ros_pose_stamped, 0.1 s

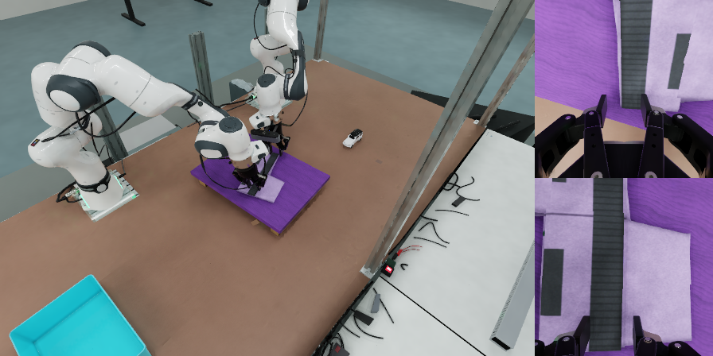R 478 -95 122, 2 24 -97, 93 36 10, 42. L 401 115 121, 10 6 -99, -92 -36 -12, 45. Camera 1064 -630 1018, -47 49 -73, 72 69 0
right_pose: {position: {x: 0.4781, y: -0.0947, z: 0.1219}, orientation: {x: -0.556, y: -0.822, z: -0.105, w: 0.062}}
right_gripper: {position: 0.0424}
left_pose: {position: {x: 0.4014, y: 0.1148, z: 0.1207}, orientation: {x: -0.826, y: 0.561, z: -0.024, w: 0.055}}
left_gripper: {position: 0.0455}

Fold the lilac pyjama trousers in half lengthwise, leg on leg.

right_pose: {position: {x: 0.4820, y: -0.0943, z: 0.1119}, orientation: {x: -0.553, y: -0.825, z: -0.101, w: 0.053}}
right_gripper: {position: 0.0220}
left_pose: {position: {x: 0.4031, y: 0.1142, z: 0.1106}, orientation: {x: -0.827, y: 0.559, z: -0.034, w: 0.051}}
left_gripper: {position: 0.0219}
